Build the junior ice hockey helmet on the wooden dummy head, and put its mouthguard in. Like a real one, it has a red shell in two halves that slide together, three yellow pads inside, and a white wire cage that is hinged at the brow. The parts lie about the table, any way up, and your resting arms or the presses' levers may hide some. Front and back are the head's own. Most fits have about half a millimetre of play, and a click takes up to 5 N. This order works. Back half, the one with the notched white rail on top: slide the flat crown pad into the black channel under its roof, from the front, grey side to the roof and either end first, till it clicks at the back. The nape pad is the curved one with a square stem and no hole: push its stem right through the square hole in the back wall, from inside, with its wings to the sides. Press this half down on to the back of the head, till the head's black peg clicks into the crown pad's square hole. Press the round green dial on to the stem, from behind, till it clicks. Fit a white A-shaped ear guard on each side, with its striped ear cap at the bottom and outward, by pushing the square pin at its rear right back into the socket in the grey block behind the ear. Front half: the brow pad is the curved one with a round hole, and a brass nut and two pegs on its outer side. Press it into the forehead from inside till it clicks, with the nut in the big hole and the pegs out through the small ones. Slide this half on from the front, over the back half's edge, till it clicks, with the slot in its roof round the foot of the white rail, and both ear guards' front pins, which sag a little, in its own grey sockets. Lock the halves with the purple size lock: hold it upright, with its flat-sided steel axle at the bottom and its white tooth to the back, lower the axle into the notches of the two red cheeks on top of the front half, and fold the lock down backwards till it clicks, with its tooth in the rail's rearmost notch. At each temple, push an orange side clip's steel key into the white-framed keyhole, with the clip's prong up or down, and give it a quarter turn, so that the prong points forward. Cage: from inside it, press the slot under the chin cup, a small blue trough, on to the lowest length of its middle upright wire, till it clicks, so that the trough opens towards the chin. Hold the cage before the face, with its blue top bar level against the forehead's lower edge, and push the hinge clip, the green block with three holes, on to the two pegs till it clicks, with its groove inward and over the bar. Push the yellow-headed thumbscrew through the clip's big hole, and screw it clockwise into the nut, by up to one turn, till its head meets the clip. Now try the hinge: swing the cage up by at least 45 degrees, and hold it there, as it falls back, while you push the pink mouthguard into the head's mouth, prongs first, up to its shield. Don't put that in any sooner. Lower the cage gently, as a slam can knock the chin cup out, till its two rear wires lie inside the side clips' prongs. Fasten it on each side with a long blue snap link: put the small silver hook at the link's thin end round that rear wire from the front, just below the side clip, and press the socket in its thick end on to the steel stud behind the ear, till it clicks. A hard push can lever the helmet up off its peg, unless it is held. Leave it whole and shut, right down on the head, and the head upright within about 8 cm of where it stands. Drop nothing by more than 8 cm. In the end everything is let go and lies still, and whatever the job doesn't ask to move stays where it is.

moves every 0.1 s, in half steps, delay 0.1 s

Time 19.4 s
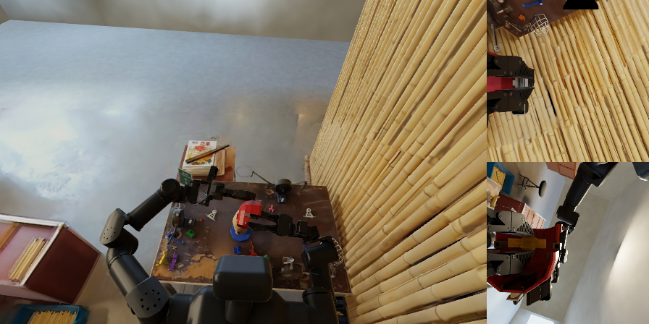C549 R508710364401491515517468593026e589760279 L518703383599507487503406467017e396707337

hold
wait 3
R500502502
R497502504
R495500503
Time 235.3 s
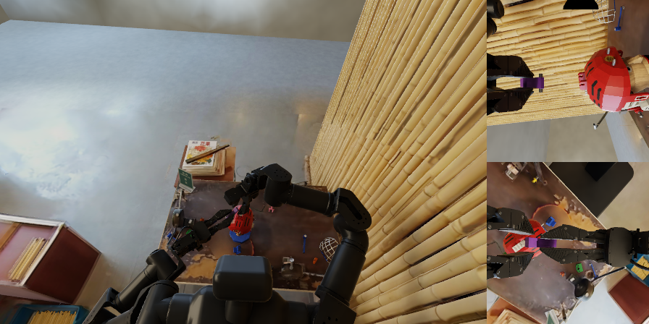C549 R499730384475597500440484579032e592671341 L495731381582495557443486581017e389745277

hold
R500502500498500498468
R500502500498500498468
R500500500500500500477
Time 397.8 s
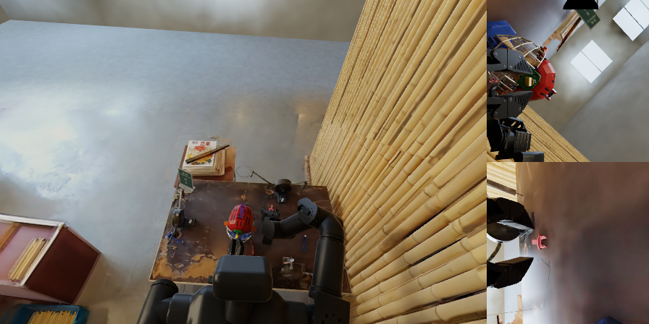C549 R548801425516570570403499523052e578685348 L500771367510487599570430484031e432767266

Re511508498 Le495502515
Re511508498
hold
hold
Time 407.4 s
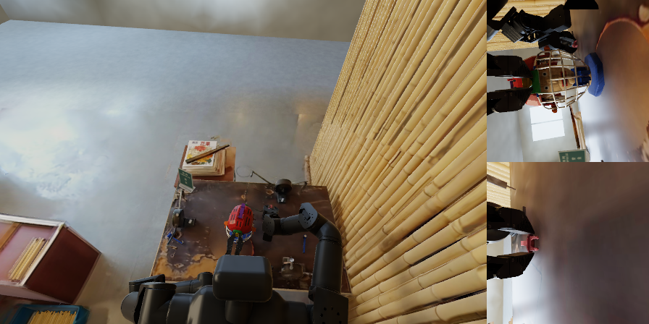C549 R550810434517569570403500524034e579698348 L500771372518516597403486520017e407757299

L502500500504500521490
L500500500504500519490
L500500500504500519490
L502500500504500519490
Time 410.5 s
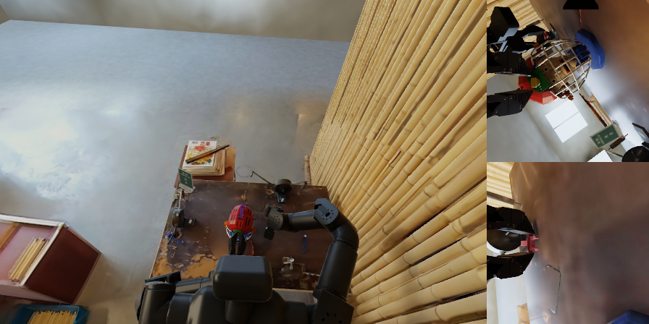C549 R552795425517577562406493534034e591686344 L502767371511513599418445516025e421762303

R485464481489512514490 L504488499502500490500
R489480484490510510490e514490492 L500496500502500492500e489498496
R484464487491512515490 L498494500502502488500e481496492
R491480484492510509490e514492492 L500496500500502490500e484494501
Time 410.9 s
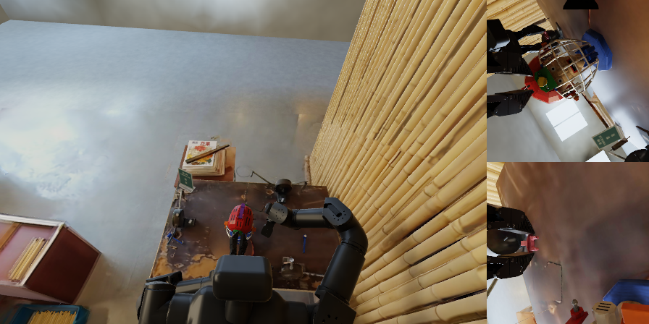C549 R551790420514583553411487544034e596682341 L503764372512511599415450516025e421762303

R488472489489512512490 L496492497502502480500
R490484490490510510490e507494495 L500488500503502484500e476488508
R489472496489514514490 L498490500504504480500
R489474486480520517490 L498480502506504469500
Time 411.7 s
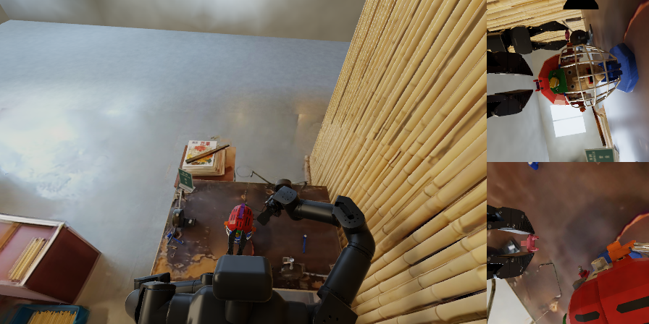C549 R548782412507596528429485569034e600680339 L502757372518499598403484517025e410758301

R502488488480528517490 L496486499507504465500
R503490484480530517490 L496486499505504464500
R508490481481530515490 L496486501505504464500
R504490478481530513490 L493482503507502465500e498498502
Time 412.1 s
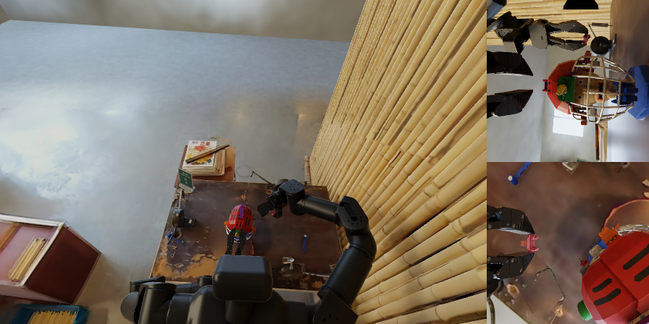C549 R549780408499599512447489584034e602681338 L502753372519489598402509520025e407757299

R502492478481532513490 L493482503507502465500e501500504
R497490475482532511490 L498480502507504465500
R497488473480532510490 L498482502507504465500
R489484471480530510490 L496482501507504465500
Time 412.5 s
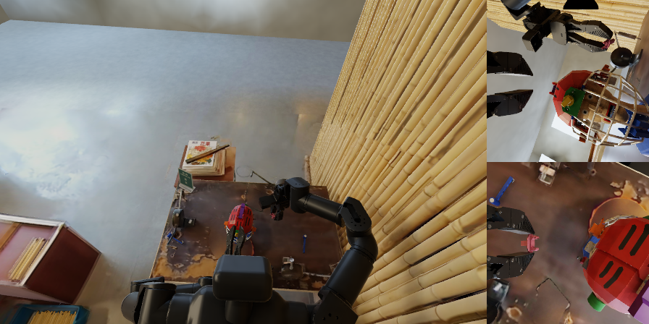C549 R549779402492600498468499595034e603682337 L501748373517479596409534523025e408757298

R488482475482532511490 L496482501505504464500
R481478474482532511490 L499486514502502480500
R479476473480532510490 L504492529
R472470476480530510490 L502492523
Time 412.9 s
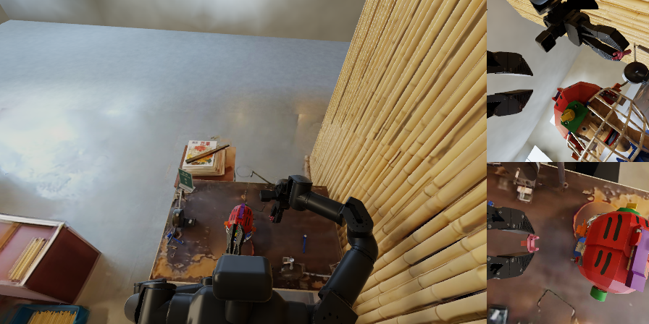C549 R547776396483598486491513599034e603682337 L500746375514474596417549526025e411759298

R467468479482530509490 L500494508
R463462483482530511490
R460460484482530511490
R459456490480532510490
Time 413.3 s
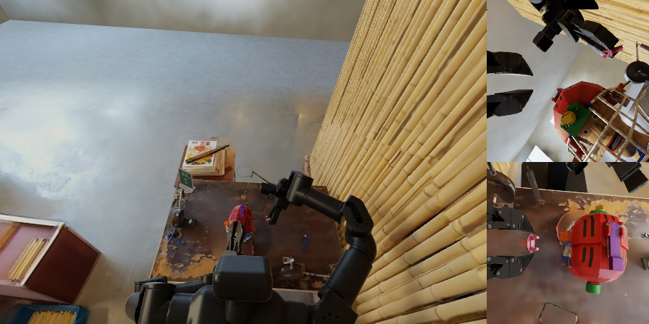C549 R540769390472593476512528595034e602682338 L501745377514474595417549526025e411759299

R455452491480530510490
R454450495482530511490
R454450495481530513490
R453448499481532513490
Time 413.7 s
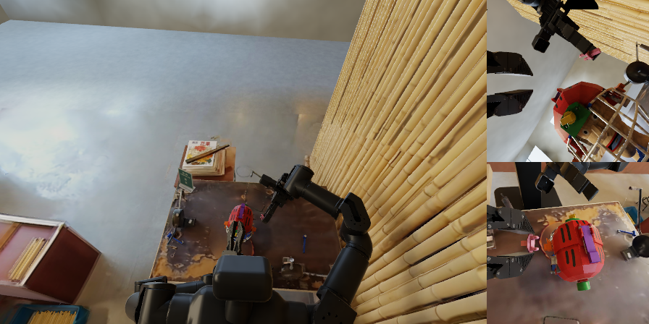C549 R532760387459586470530544585034e598681340 L501745377514474595417549526025e411759299

R451448501481532513490
R449448500481530513490
R451450501481530513490 Le500496510
R451454503479530512490 Le500496510
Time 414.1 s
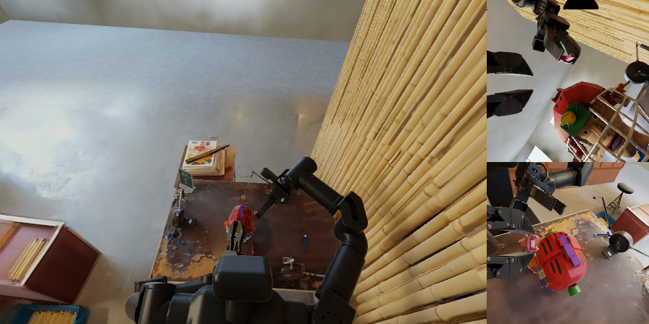C549 R522750386445578469544558569034e595681342 L501745377514474595417549526025e411759299

R453456503479530512490e480490508
R453464501479530512490e485486505
R462472505480532508490
R479488504487518504490
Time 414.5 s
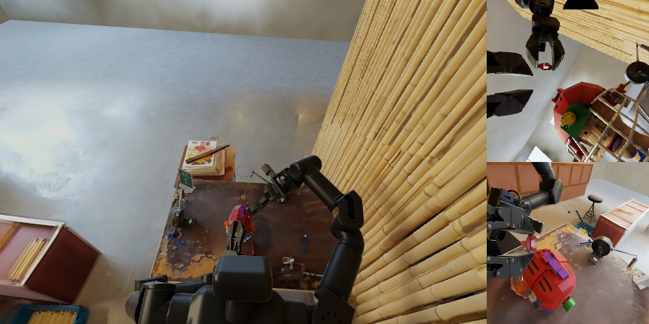C549 R512742386431567472551572548034e592681343 L501745377514474595417549526025e411758300

R482496500487514504490
R470496496483518505490e496486499
R476500499483518503490e500482498
R488510500488512498490
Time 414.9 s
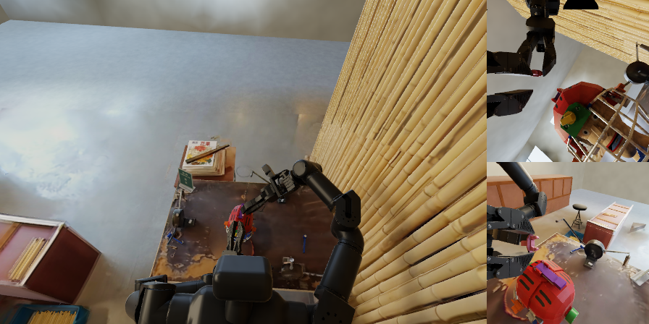C549 R506739386425561474552579532034e592681343 L501745377514474595417549526025e411758300

R488510498490510500490
R489510496492508500490
R491510494492506498490
R489508494492506500490
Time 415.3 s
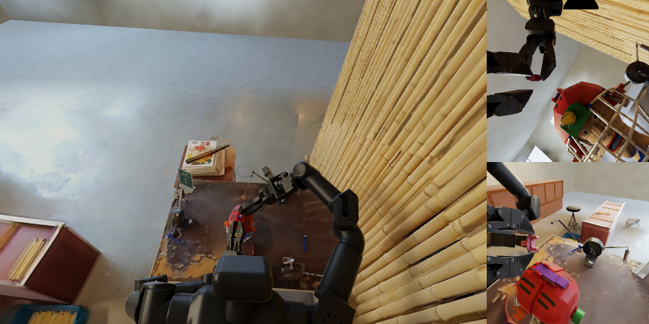C549 R504741385423558475554581522034e591680343 L501745377514474595417549526025e411758301

R487508495492506500490
R491508496492504500490e491490502
R496506497e491488502
hold
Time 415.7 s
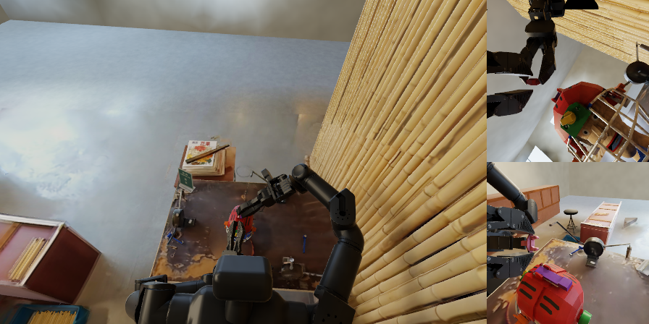C549 R502742384421556474554583515034e591680343 L501745377514474595417549526025e411758301

hold
hold
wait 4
L503498507
L507494516498500498500
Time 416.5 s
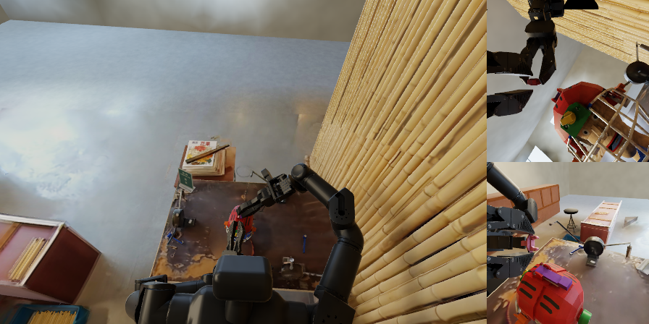C549 R502742384422557474554582516034e590679344 L501745377514474595417549526025e411758301

L508490522
L504490519
L503492517
L503494515
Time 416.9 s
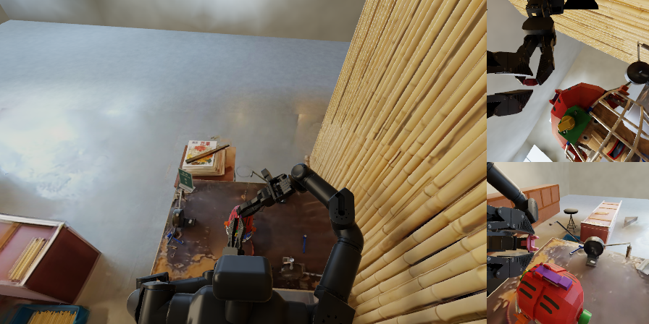C549 R502742384422557474554582516034e590679344 L501744381514475596417550525025e412758303

L502494513
L502494511
L504494513
L504494511
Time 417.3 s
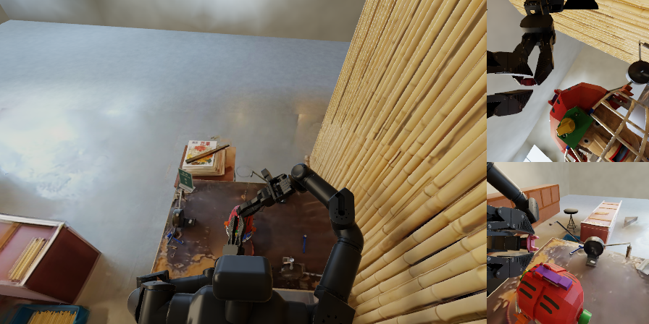C549 R502742384422557474554582516034e590679344 L502743383514475596417550525025e412758304

L503496507
hold
L502498500502500500474
L502498500502500500474
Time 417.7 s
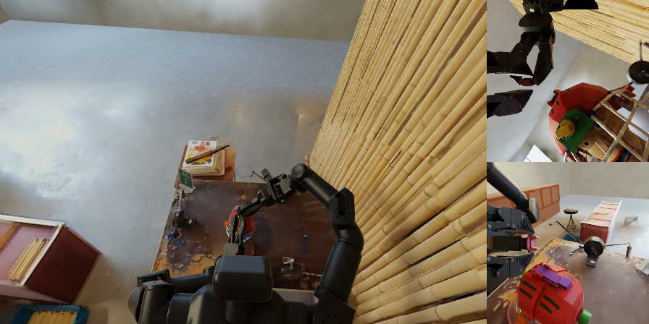C549 R502742384422557474554582516034e590679344 L502743384514474596417550525021e413758305

L500496500500500500483
L500498500500500500493
L500498500500500500493
L500498500500500500493
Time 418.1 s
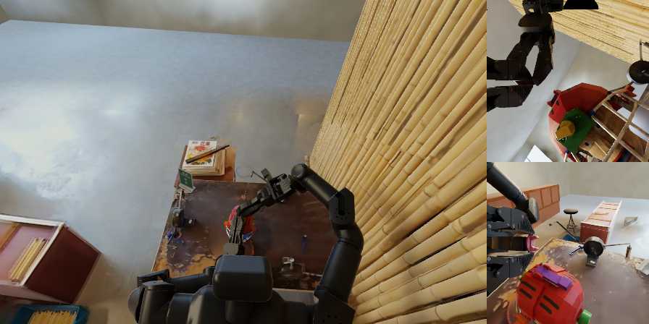C549 R502742384422557474554582516034e590679344 L502743384514474596417550525007e413758305

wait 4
R500500500500500500514
R500500500500500500511
R500500500500500500509
hold
hold
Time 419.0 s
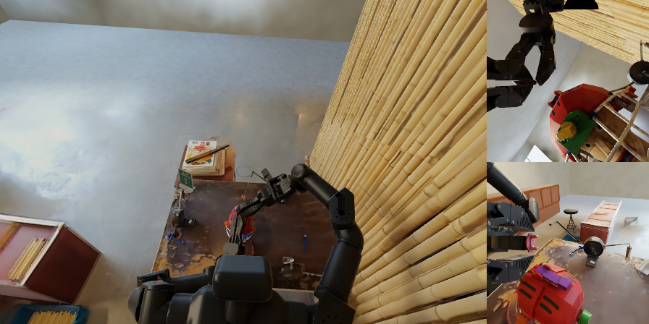C549 R502742384422557474554582516043e590679344 L502742384514474596417550525007e413758305

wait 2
R506496501
R511492504
R530478512
R546466517
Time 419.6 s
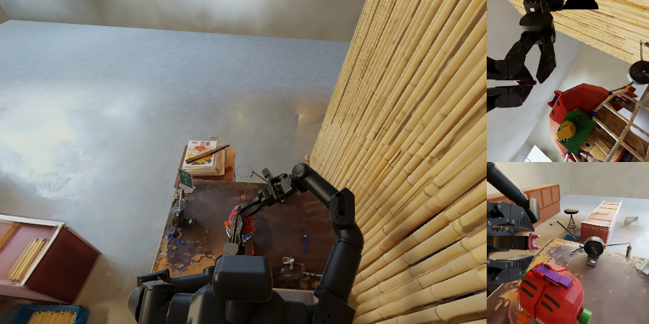C549 R503741385422557474555582516043e591678343 L502742384514474596417550525007e413758305

R538452514501504506500 L504490499493506497493
R525444507500508512500 L509478498487512495493
R533476500497512524460 L511478494482518490493
R545514499496516532460 L512494490476522485493
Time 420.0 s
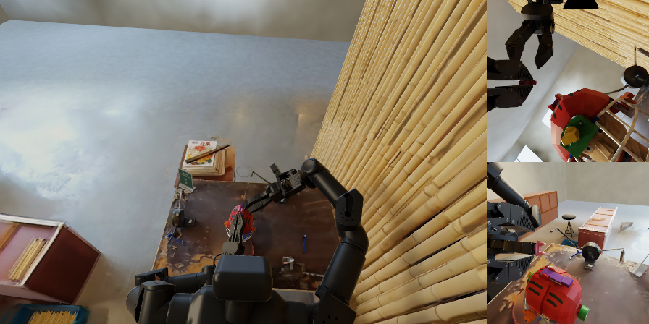C549 R510732387417551477549586514039e595678341 L503741384519481596420554526007e410756306

R546550495494516531466e573560461 L509506487479520484493
R536560493495514527486e553558468 L503510486483516484493
R530564492496512522500 L501514486482512486493
R528566493494510521500 L499518484483512484493
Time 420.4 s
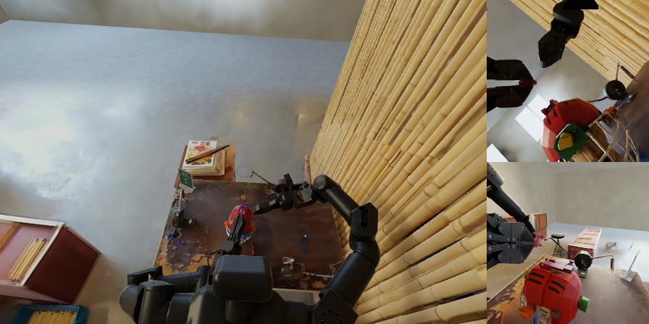C549 R518741387407533485532595508000e607688334 L505743382530493595430566527007e404753305

R525568495494508519500 L497518483485512483493
R525574497497510518500 L493524482485510483493
R519550498498508512500 L494516489490506490493
R515550495496506511500 L492516486490504488493
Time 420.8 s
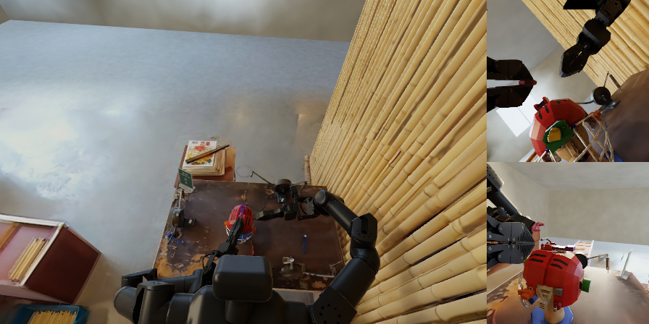C549 R523753386402520491519598504000e610699331 L504746380537499593440576524007e400750303

R516558501497506514500 L489518484489506482493e483496472
R519578496495508513500 L485528481485506481493
R513556494497506507500e493544495 L486518487490504488493
R511558494497504506500 L484516487492502486493
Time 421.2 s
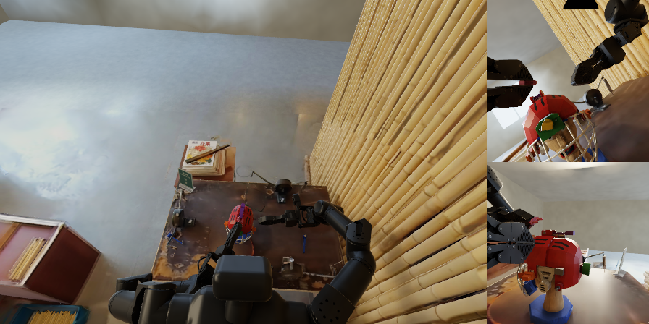C549 R526764386401511495510599502000e609707331 L502750377540501592450584521007e396749298

R512558502498506510500 L479522484489502482493
R513576496496506509500 L475530481486502479493
R511556494497502506500 L482520486491502486493
R507558495497502504500 L478522486492498486493
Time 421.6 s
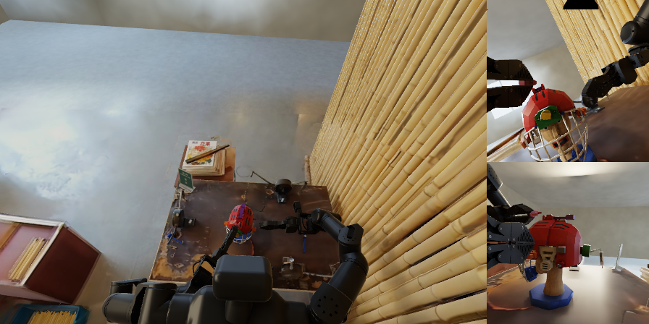C549 R528775386400504498504600501000e604716331 L498754374542502591462591515007e392747295

R508564500499504506500 L469526484492496480493
R509582494497504506500 L461538478488498477493
R505560495 L474526485492498486493
R501530496 L469528484494496487493
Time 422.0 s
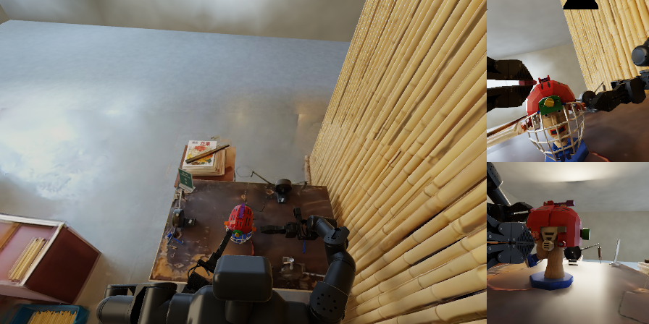C549 R530787386400500500500600500000e596724333 L491759372540501591474596510007e389744290

R502506498 L457538481494492480493
L445552477490490480493
L449552478491490482493
L451552480495490485493
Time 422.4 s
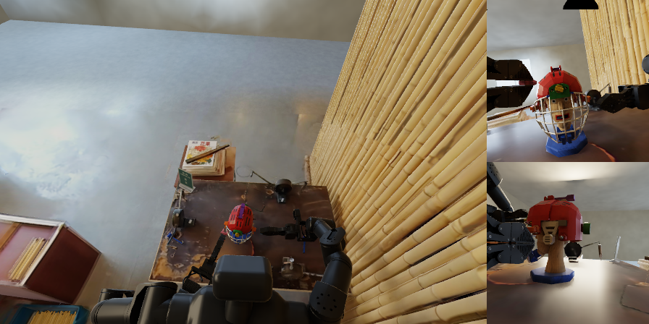C549 R530789386400500500500600500000e594726333 L482766368535500594487599505007e386742286

L454550483496490487493e493492464
L468536488497494493493e496494471
L476534489497494495493
L479534492499494496493
